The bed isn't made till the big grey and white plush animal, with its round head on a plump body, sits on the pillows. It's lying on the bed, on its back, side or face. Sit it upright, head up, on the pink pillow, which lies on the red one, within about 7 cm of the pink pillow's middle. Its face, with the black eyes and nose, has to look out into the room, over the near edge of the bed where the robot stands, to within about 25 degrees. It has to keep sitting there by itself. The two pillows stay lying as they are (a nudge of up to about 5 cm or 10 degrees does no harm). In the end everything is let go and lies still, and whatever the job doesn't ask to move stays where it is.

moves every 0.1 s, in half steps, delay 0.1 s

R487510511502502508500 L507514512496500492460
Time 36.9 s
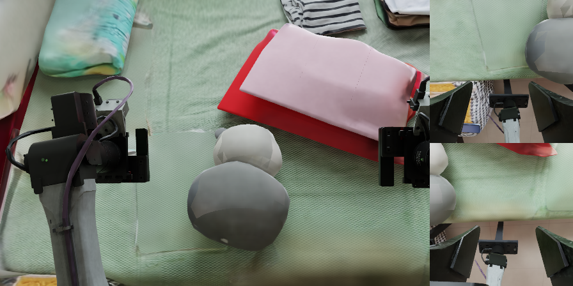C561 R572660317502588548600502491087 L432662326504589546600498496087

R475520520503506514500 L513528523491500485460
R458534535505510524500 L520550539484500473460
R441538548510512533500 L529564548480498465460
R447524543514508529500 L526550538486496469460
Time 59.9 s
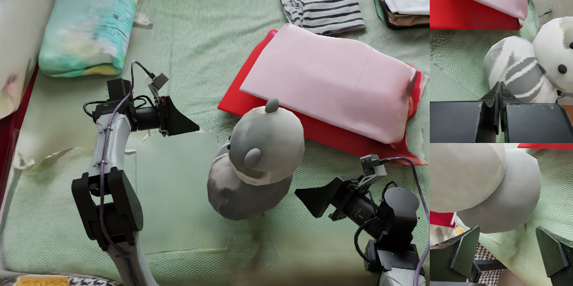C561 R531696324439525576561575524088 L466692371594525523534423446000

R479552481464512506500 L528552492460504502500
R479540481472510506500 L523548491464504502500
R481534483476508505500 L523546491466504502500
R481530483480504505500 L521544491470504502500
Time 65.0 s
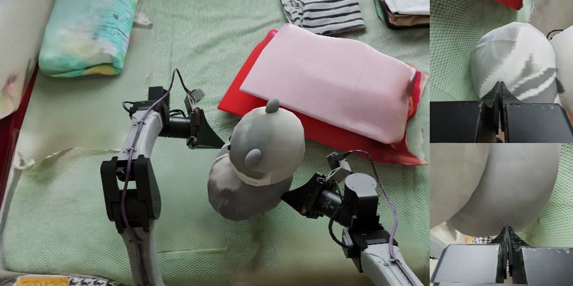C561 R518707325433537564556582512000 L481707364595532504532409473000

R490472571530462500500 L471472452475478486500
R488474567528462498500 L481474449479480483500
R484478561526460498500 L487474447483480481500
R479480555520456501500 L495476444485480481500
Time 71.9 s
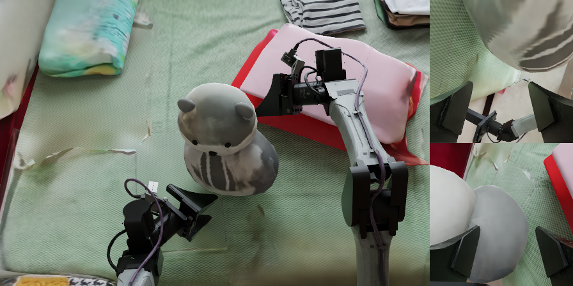C561 R507696380410536523543578545087 L470710321559539571529408527086

R522510507472550500500 L501494488518522503500
R523510511474552504500 L499494488518522503500
R525512512478554505500 L499494488520522503500
R527514514480556507500 L499496488520522503500
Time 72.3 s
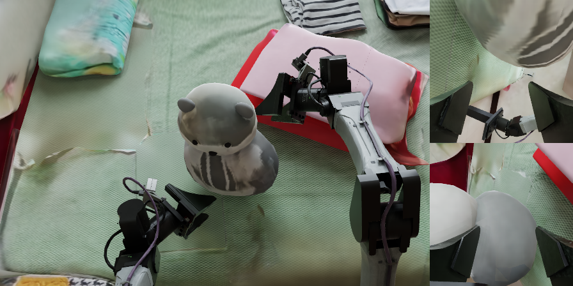C561 R509695377417542537551584519087 L468710322563535570533407516086

R529516516487558509500 L497496488522524505500
R531514518489558511500 L497496488524524505500
R533514520495558512500 L495496488526524504500
R533512522499558514500 L495496490528524506500
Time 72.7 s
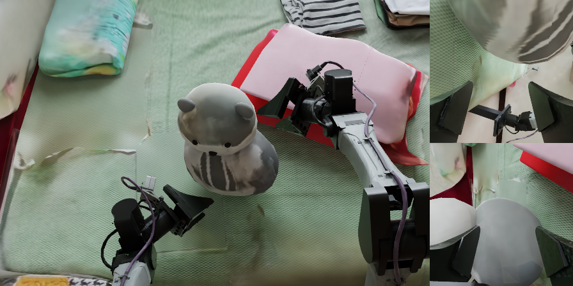C561 R512696374427543553549587498087 L466710322567530568537407505086

R535514522503558516500 L493496490530524506500
R537512522507558518500 L491498491533524508500
R540512524511558519500 L488500493537524510500
R542510523515558519500 L488502493539524512500
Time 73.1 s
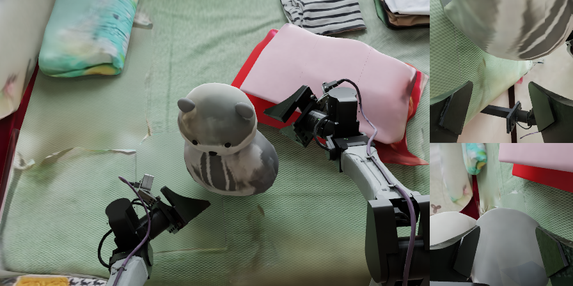C561 R516698373437541567542589485087 L464710322570525566540409492086

R541508521519556521500 L486506497543524515500
R541508517523556521500 L484506499547524517500
R535508512523550521500 L482510503549522521500
R530506506525548522500 L480510507552522523500
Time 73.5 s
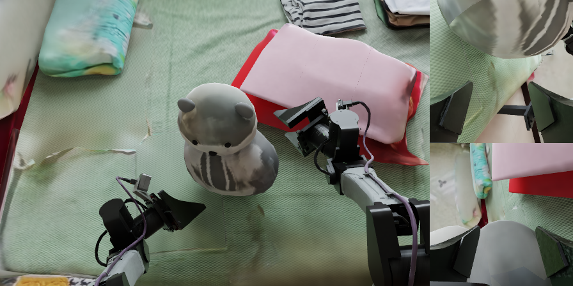C561 R522704373455533583528593478087 L460712324574519565547416471086

R526506500524542525500 L481512511552520525500
R526512494522538525500 L481512515552518527500
R521522487516532527500 L483514517552516527500
R519536481510530527500 L483514521552514529500
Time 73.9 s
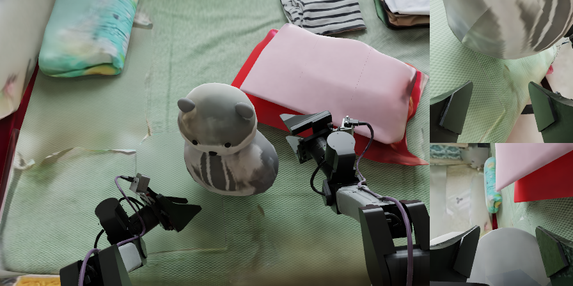C561 R524705371467522592513597482087 L457715327576514564554432451086

R514550475504526528500 L484514527550514529500
R510558469500522528500 L484512531550512531500
R508554467498518528500 L484512535550512529500
R508550465498516528500 L488514533548512529500
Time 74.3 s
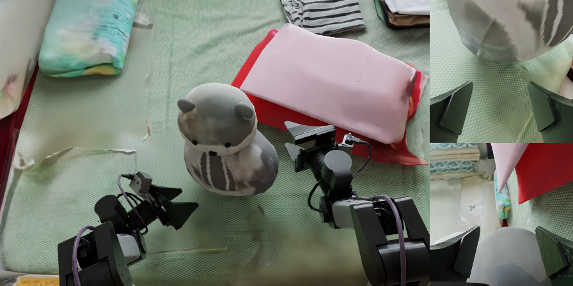C561 R524709366473516595499598482087 L453717333576510564561455435086

R508544463496514528500 L490514537546512529500
R506544462496514528500 L494510538548512529500
R506540462496512528500 L498510538544512525500
R506538466495510524500 L504512532537514522500
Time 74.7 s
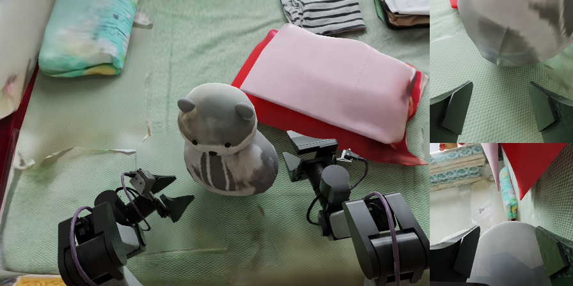C561 R524713361474515595484597481087 L450719341576507564564481426086

R508532469495510520500 L508508526531512518500
R509526479497510514500 L509504511521510513500
R507526482497508510500 L512508503515510509500
R507532482495508508500 L512512501510510507500
